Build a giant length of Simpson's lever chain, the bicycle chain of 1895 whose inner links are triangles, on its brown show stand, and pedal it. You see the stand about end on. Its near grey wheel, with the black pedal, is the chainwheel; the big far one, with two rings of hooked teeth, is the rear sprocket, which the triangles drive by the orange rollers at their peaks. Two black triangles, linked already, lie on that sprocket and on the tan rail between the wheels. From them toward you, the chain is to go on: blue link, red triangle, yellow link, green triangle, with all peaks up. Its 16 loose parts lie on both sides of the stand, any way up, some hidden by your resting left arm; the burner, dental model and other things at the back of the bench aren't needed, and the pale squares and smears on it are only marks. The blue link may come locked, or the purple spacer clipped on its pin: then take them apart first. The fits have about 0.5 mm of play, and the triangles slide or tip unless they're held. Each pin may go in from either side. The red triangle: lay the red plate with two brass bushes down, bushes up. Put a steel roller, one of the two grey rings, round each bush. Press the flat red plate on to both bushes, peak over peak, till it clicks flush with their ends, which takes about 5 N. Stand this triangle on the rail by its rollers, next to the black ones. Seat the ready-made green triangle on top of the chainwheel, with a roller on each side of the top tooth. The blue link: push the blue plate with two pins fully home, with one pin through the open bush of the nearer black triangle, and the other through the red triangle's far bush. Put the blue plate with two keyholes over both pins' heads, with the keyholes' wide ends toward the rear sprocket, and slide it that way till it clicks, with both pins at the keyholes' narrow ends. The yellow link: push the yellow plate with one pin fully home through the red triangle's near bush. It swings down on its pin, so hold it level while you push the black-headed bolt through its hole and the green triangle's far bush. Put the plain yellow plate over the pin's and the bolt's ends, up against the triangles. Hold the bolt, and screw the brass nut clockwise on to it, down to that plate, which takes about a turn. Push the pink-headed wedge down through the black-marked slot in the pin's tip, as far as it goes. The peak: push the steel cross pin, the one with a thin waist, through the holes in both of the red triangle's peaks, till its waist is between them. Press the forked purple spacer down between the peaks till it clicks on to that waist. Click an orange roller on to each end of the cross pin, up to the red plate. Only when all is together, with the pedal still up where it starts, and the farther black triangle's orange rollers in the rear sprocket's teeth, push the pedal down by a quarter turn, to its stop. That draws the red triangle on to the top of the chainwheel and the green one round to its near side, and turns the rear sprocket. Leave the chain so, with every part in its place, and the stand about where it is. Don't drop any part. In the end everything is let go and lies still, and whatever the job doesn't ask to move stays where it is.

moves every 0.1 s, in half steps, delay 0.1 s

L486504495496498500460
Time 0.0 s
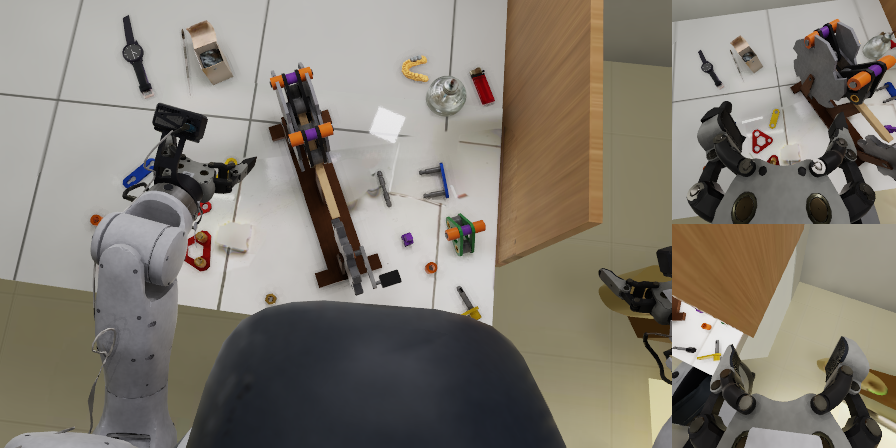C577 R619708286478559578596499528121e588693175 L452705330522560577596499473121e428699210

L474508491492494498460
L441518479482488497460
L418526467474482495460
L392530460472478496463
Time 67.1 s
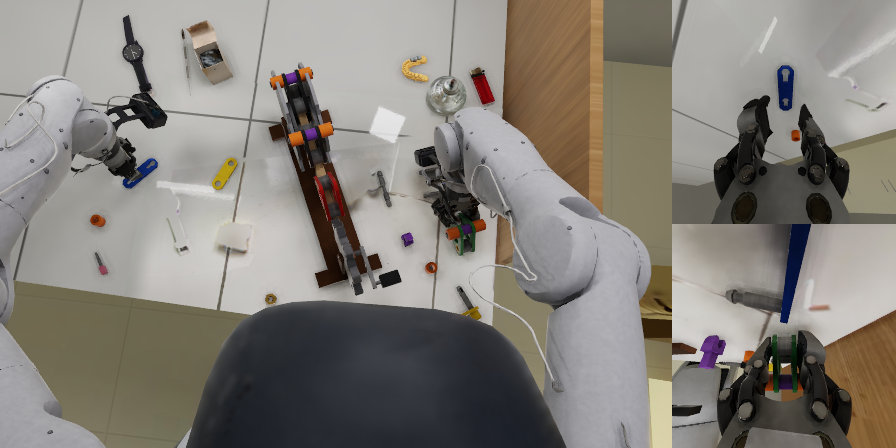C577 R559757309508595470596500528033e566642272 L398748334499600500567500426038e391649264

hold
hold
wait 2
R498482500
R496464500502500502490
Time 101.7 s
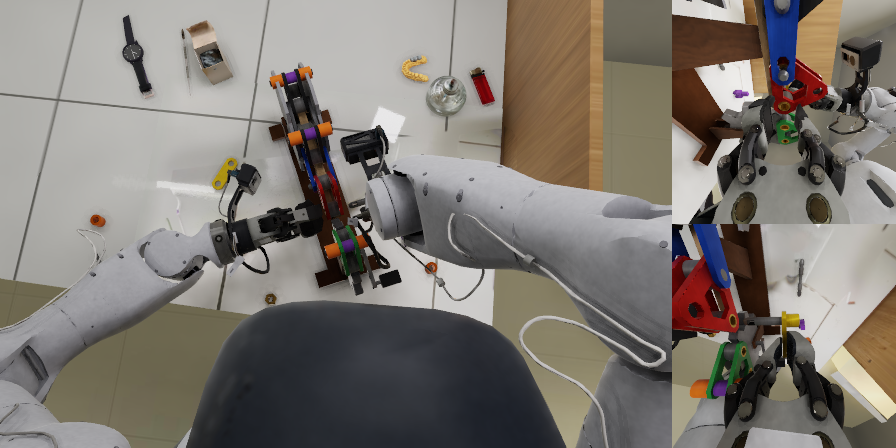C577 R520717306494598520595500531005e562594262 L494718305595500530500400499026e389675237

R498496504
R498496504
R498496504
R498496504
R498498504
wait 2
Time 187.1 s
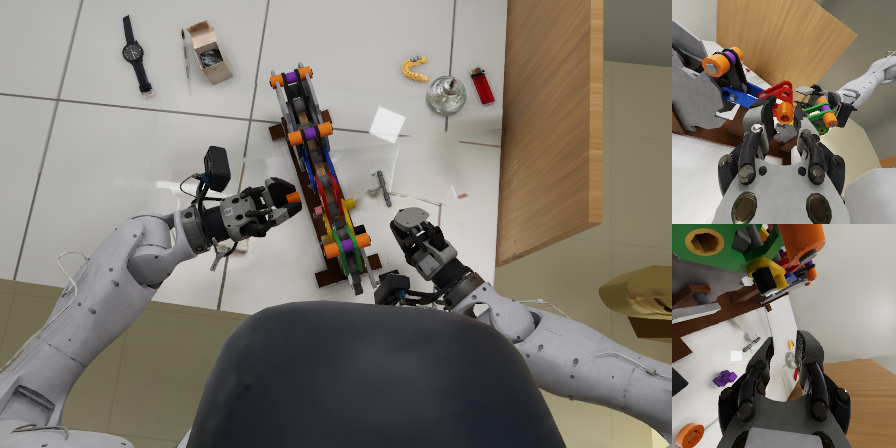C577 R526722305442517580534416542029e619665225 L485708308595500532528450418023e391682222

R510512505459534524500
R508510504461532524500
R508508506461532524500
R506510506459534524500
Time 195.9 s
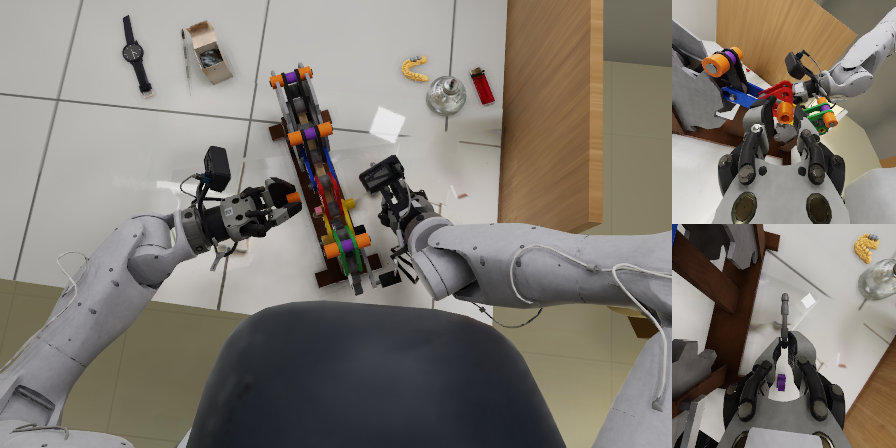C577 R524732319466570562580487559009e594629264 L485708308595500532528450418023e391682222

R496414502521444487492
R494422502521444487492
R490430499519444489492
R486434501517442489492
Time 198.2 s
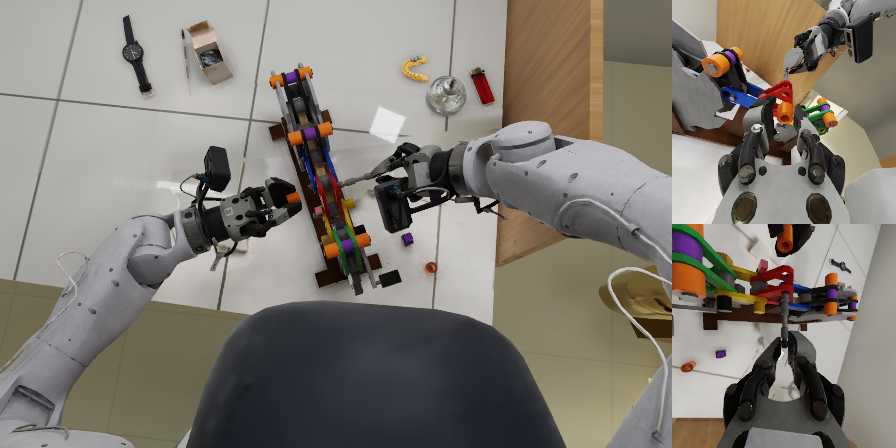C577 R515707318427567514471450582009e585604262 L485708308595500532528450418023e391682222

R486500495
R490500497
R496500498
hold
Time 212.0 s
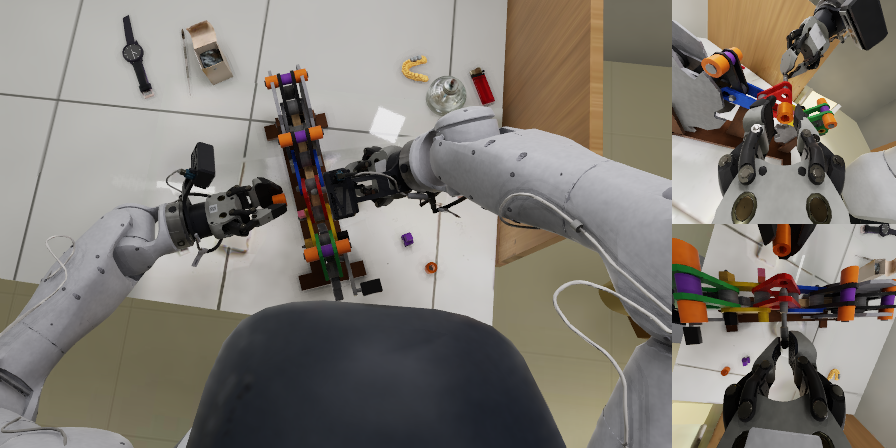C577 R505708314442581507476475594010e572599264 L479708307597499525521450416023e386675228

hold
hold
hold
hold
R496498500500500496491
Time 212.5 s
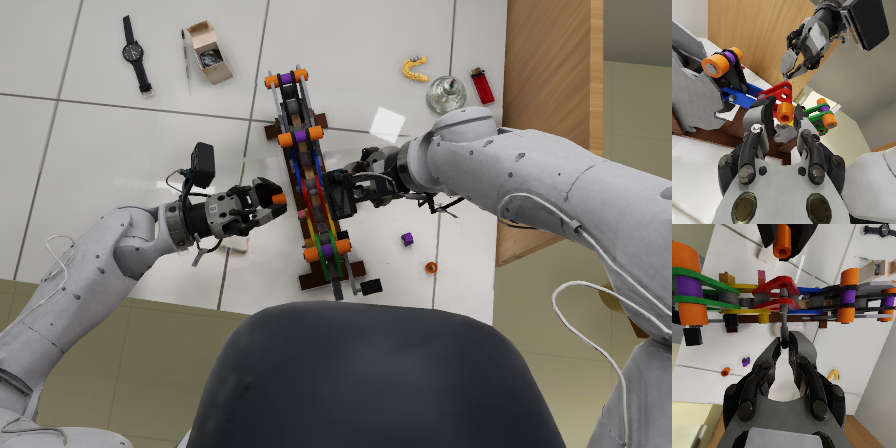C577 R505708314442581507476475594010e571599264 L479708307597499525521450416023e386675228

R494496500502500492491
R490494497502500494491
R488496497
R492498500
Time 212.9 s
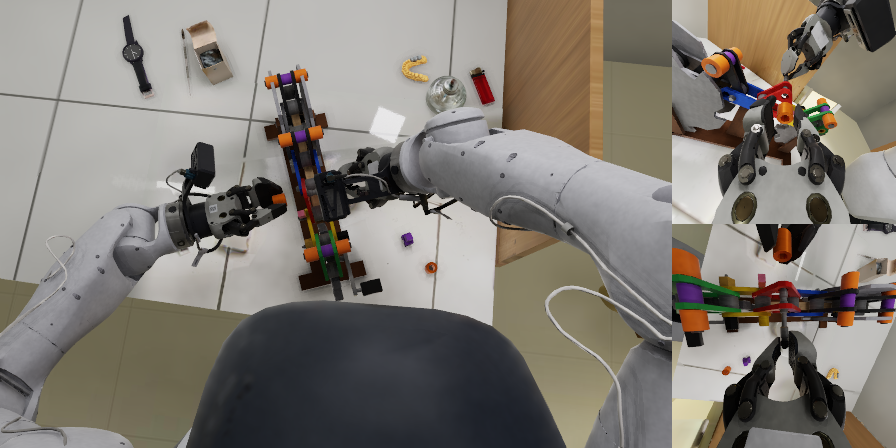C577 R503708314444583508476475594010e570598264 L479708307597499525521450416023e386675228

R492498500
R490500497
R492500500
R496498500
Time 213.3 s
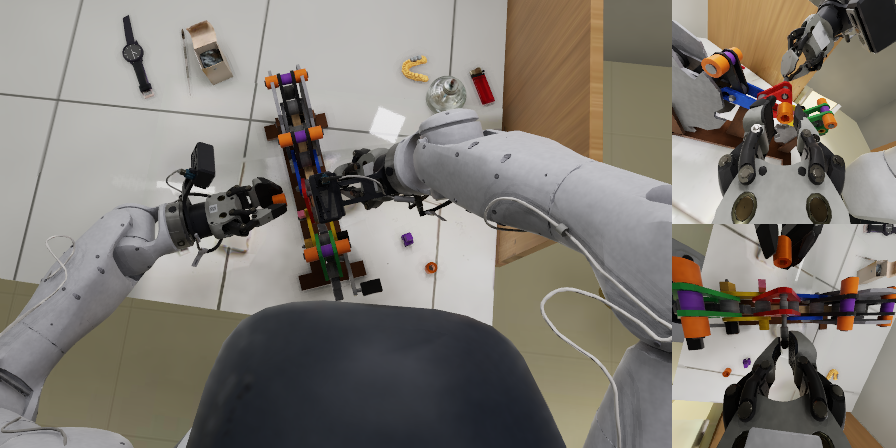C577 R501708313444583508476475594010e569598264 L479708307597499525521450416023e386675228

hold
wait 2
R496500500
R492500500500500498491
R490500497
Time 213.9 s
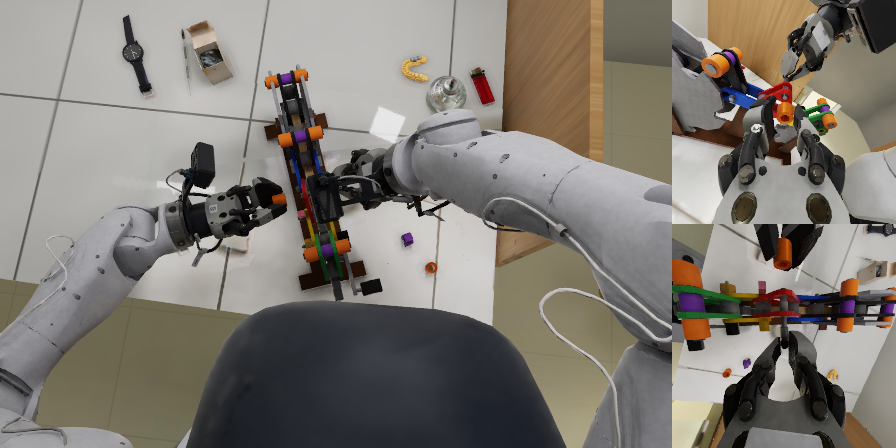C577 R500707313445583508476475594010e568598264 L479708307597499525521450416023e386675228

R492500498
R494500500
R492500500
R496500500
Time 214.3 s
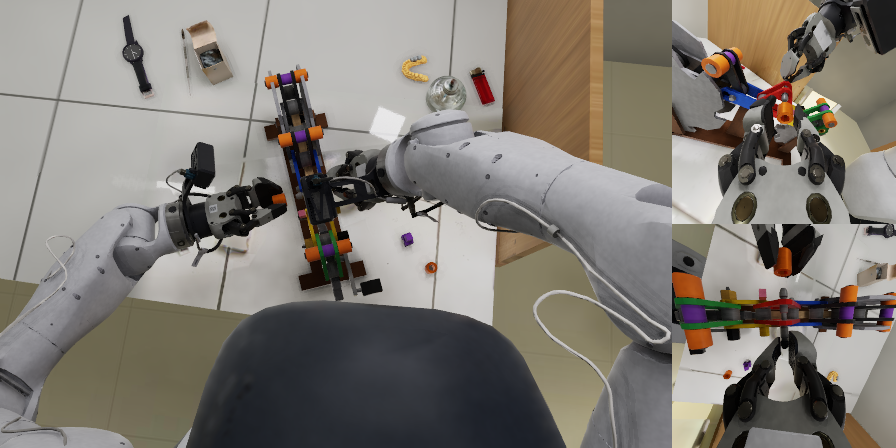C577 R499707313445583507476475594010e567598264 L479708307597499525521450416023e386675228

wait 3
R498502500500500502491
R494502498500500506491
R492502498
R494500498
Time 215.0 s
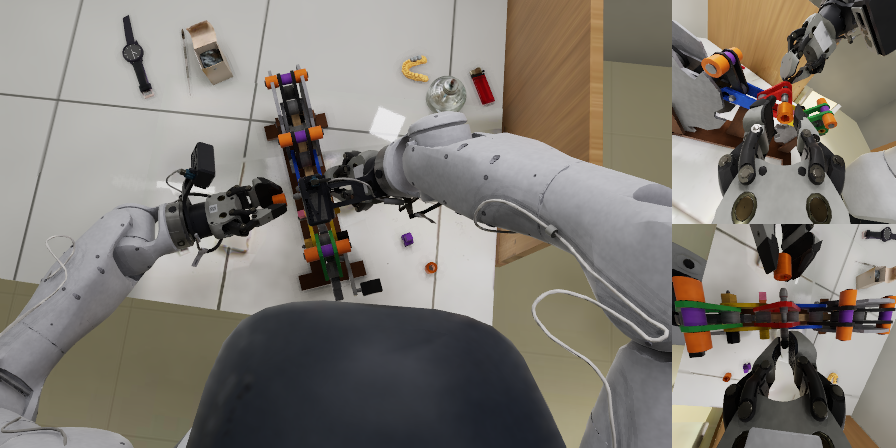C577 R498708312443582508476475594010e567598264 L479708307597499525521450416023e386675228

R494500500
hold
hold
hold
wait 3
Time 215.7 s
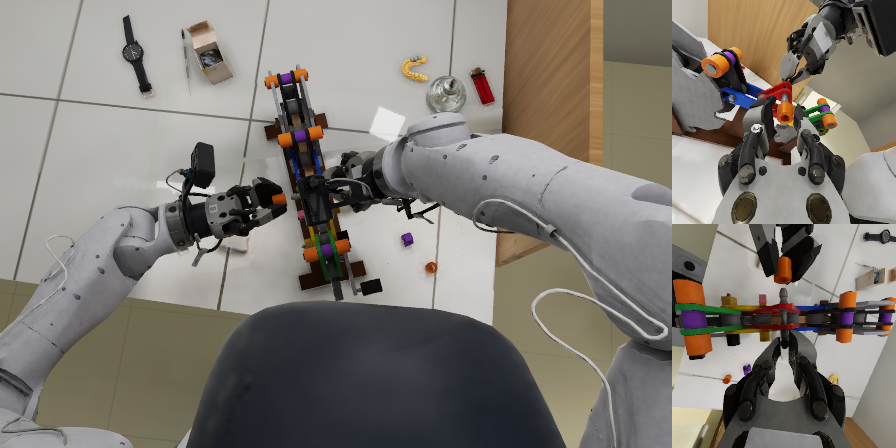C577 R497708312443582507476475594010e567599265 L479708307597499525521450416023e386675228

hold
hold
R498500498
hold
R496500498
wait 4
R500500500498500500514
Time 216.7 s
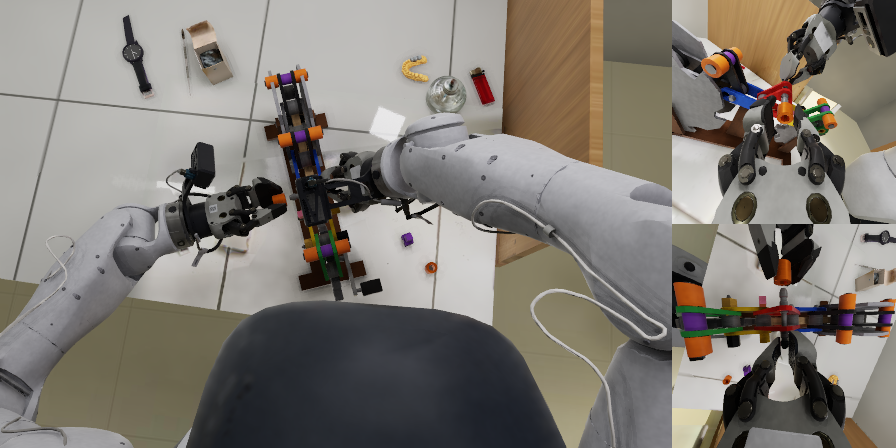C577 R496708312443582507476475594010e567599265 L479708307597499525521450416023e386675228

R500500500498500500510
R500502500500500500507
R504504498
R504504496
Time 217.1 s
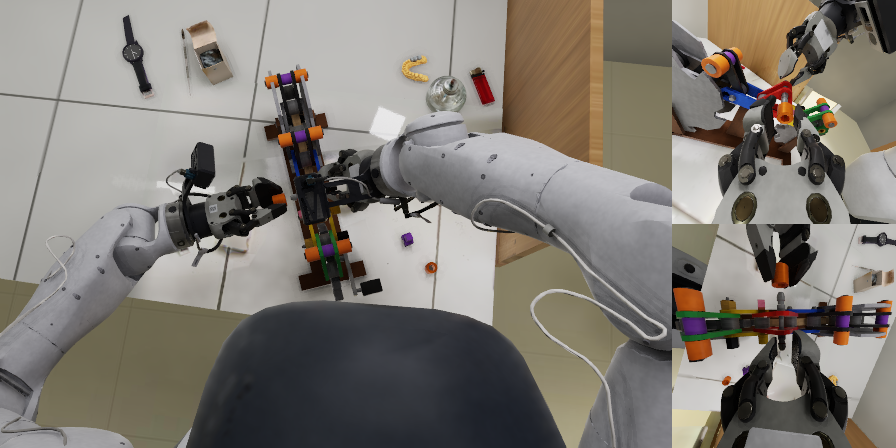C577 R496707313442581507477475594019e567599265 L479708307597499525521450416023e386675228

R504504498
R514502503
R526502505
R537500510
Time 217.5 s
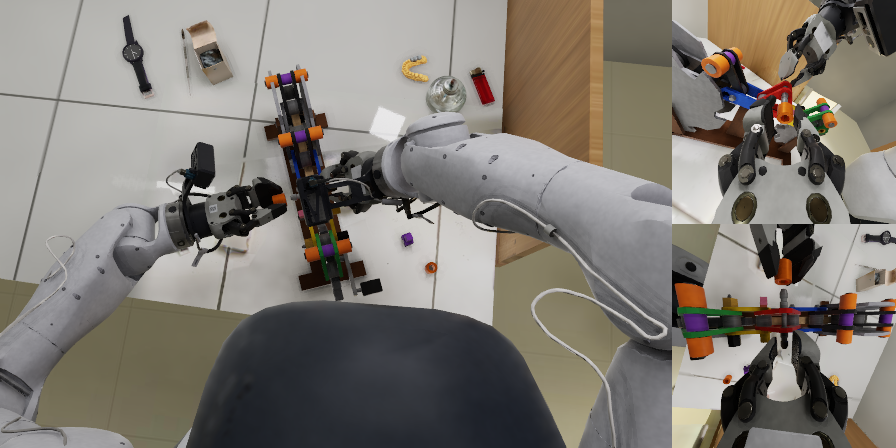C577 R498708312443582507476475594019e568599264 L479708307597499525521450416023e386675228

R543498512
R537498512
R529496514
R516496509
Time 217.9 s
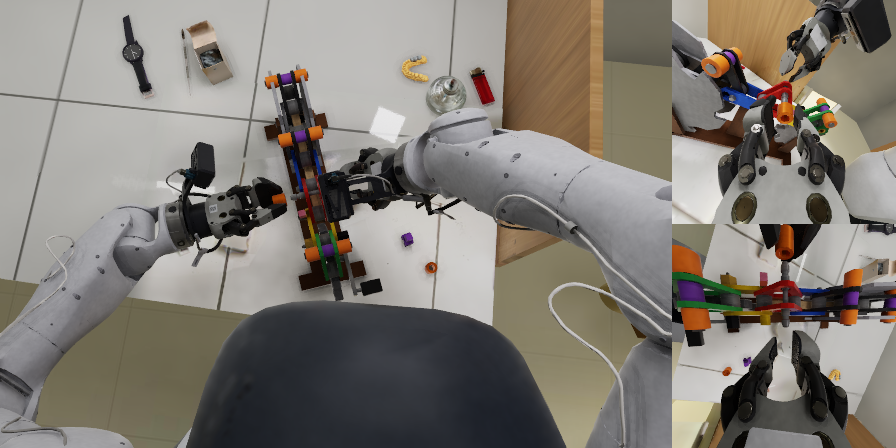C577 R505708314443582506476476594019e571599264 L479708307597499525521450416023e386675228

R506496506
R502496502
R502496502
R500496502
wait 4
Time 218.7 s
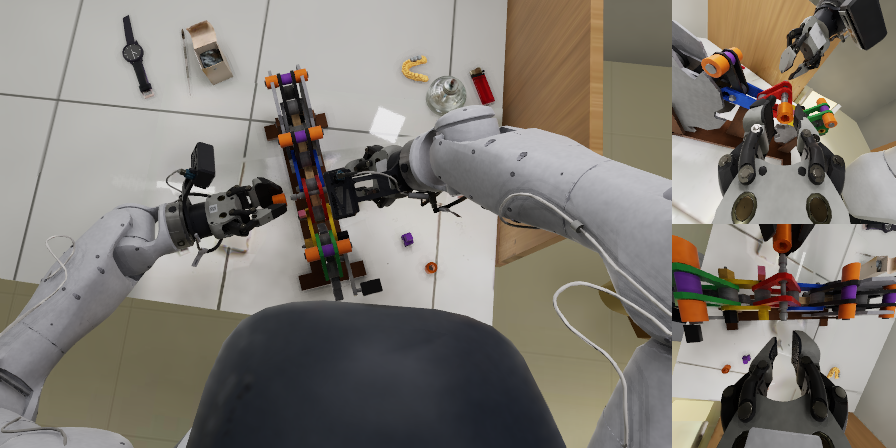C577 R506708314443582507476475594019e572599264 L479708307597499525521450416023e386675228

R514514495498498496508
R529530490496498494508
R559566475491496485505
R582592463485494479500
R597606455483492477500
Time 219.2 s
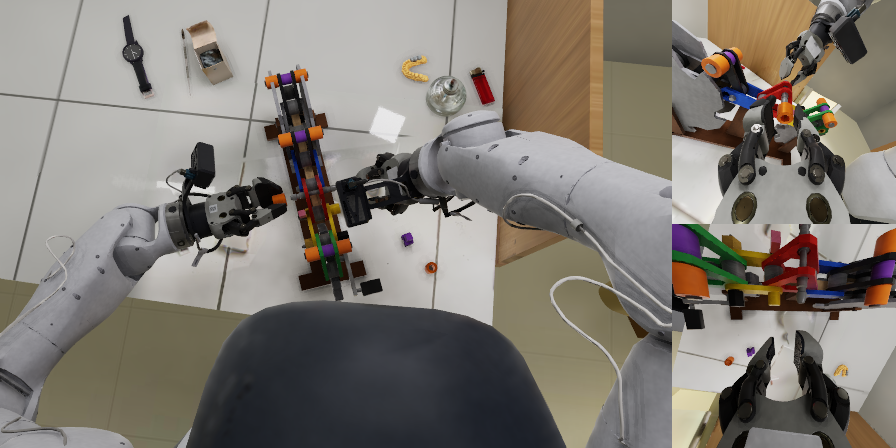C577 R517718310451587501471483594026e572603266 L479708307597499525521450416023e386675228

R597608457483492477500
R586596461485494479500
R572584466487494481500
R547556475491496487500
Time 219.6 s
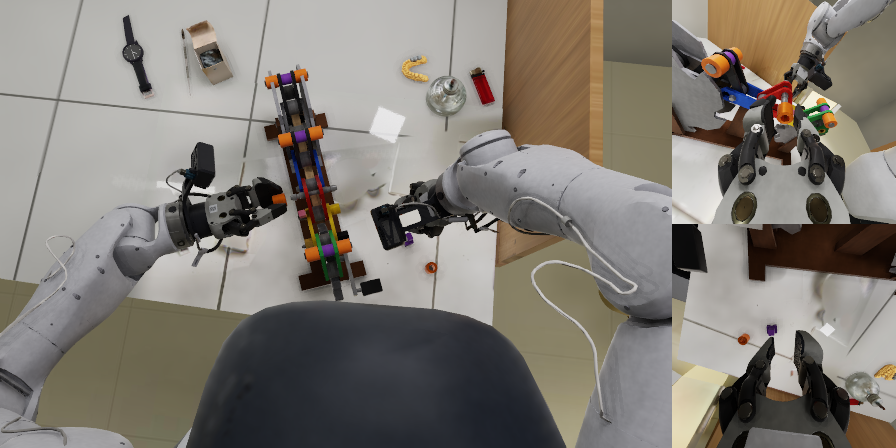C577 R534737303464593490464497593026e573611269 L479708307597499525521450416023e386675228

R529538484494498492500
R512518493
R504508496
hold
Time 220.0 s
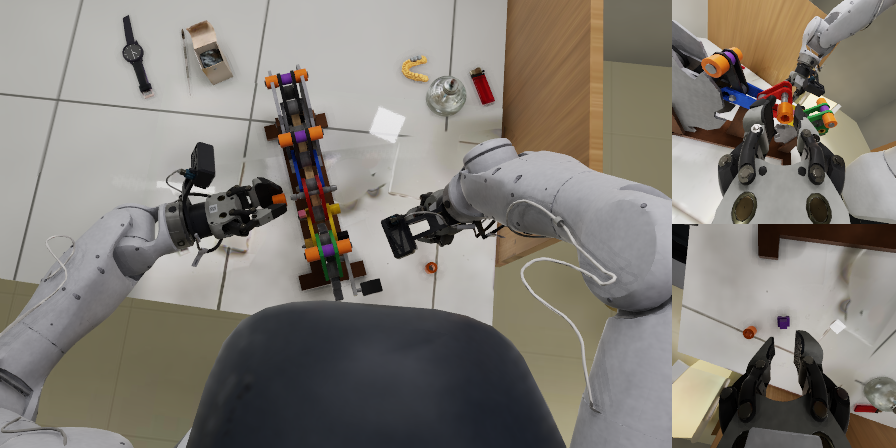C577 R538741301467594487464500593026e572615270 L479708307597499525521450416023e386675228

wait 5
R496512498
R492522496
R488528493
R488524495
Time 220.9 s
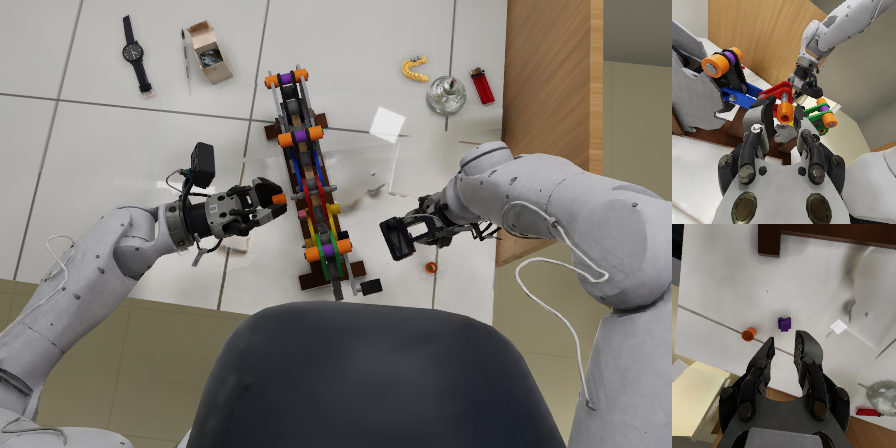C577 R537745300468594487463500593026e572617271 L479708307597499525521450416023e386675228

R490520497500498502500
R490516499
R492514500
R492512498
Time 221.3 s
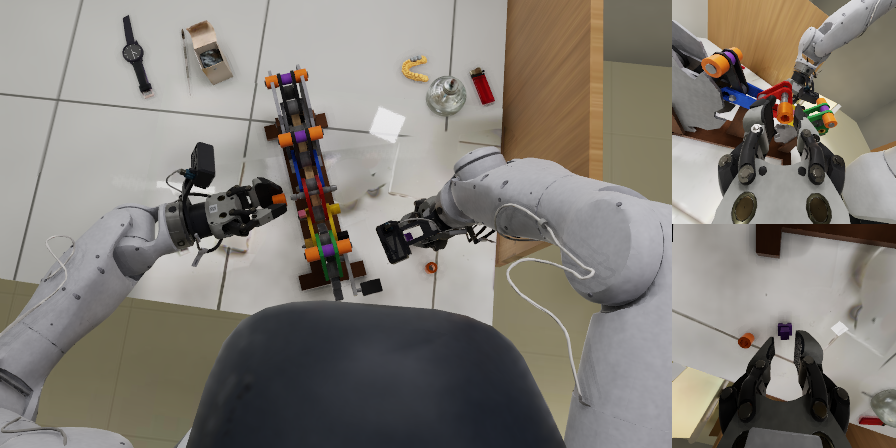C577 R536749300468594487462500593026e571620272 L479708307597499525521450416023e386675228

R494508498
R492508500
R492510500
R492508500
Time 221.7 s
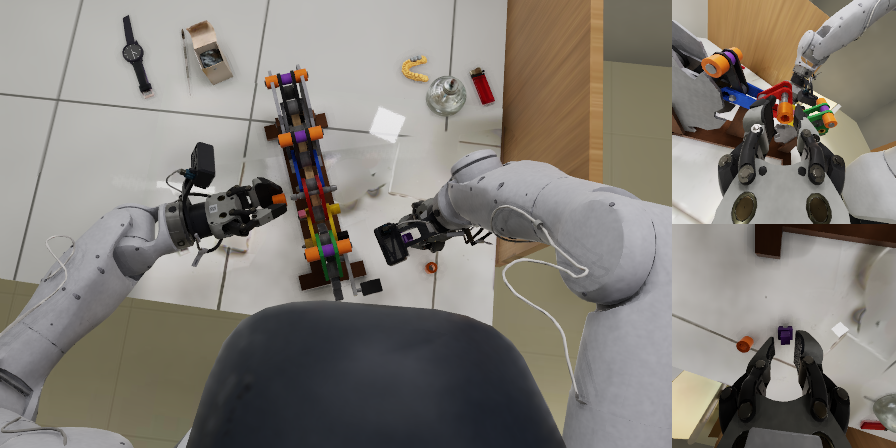C577 R535751299468594487462500593026e570622272 L479708307597499525521450416023e386675228

R496502500
R496500502
R496498502500500500473
R498498502500500500473
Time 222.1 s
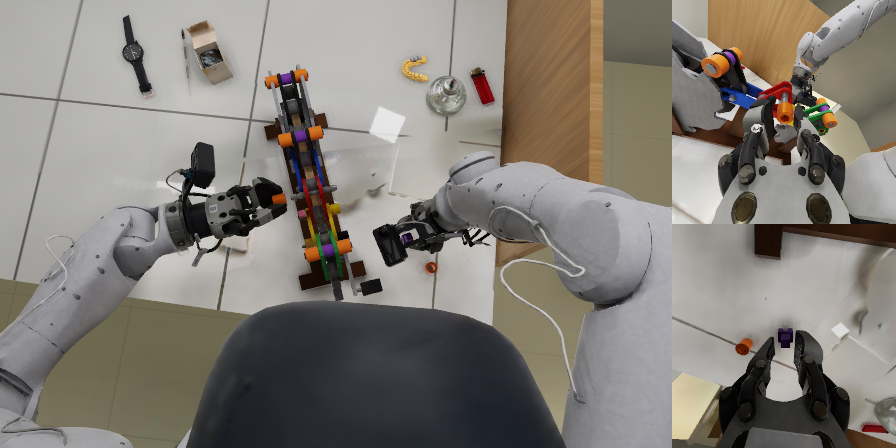C577 R535751299468594486462501592015e570623272 L479708307597499525521450416023e386675228

R498498502500502502486
R498498502500502502489
R498500502500500500489
R498500500500500500489
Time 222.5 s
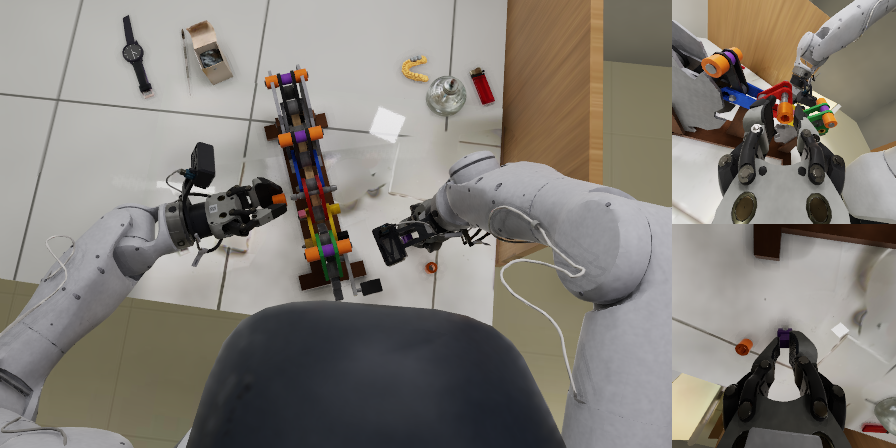C577 R535751300468594487462500593012e570622272 L479708307597499525521450416023e386675228

hold
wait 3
R498482500
R496462502
R483432509
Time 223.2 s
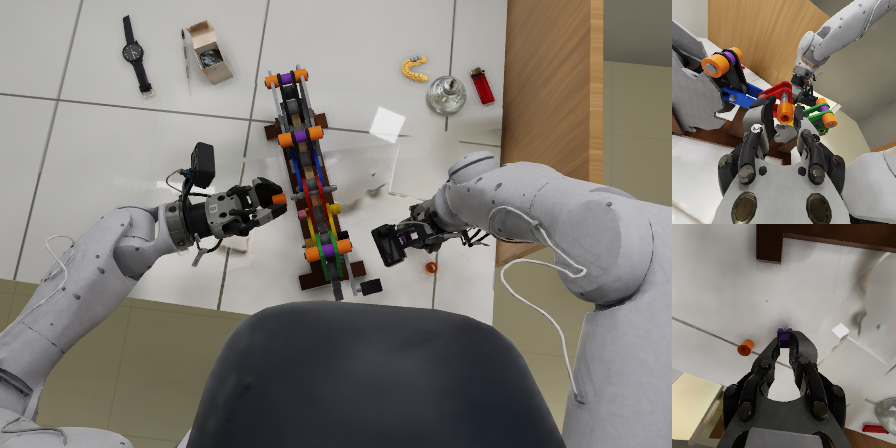C577 R534748299468594486463501593012e570619271 L479708307597499525521450416023e386675228

R471412512502504500490
R449390517502506500490
R435380518500506500490
R425374522502506500490
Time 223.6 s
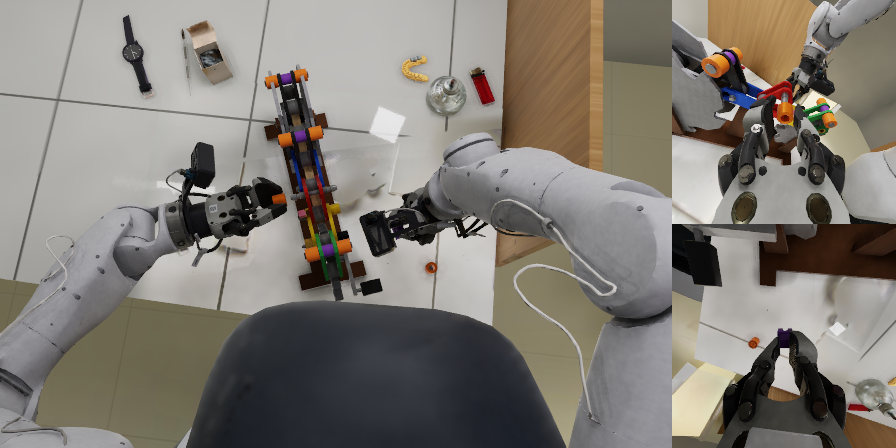C577 R525728301467593486467502594012e567606267 L479708307597499525521450416023e386675228

R427376522502506498490
R425378522502504498490
R423382524502504500490
R426402526504504500490
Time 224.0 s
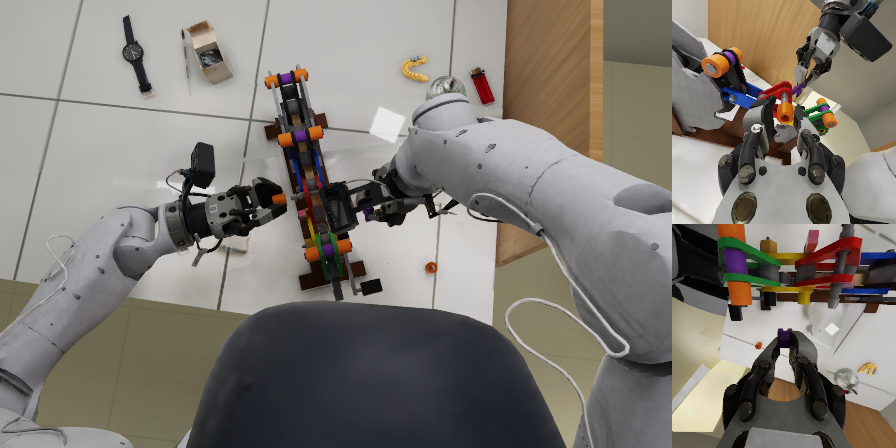C577 R510705304466593487473504596012e559593262 L479708307597499525521450416023e386675228

R433420524504504498490
R431456522
R426484528
R443502519e487532521
